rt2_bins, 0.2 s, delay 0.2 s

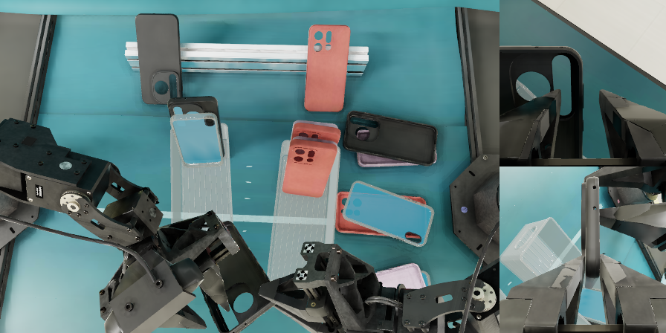R -158 -50 273, 1 85 -53, 49 46 74, 9. L -177 25 255, -54 -50 -68, -61 78 -8, 28. Camera -158 -31 790, 28 3 -96, 4 -100 -2

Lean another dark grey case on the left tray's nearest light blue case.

0 128 128 128 128 128 128 255 133 132 134 128 129 129 147
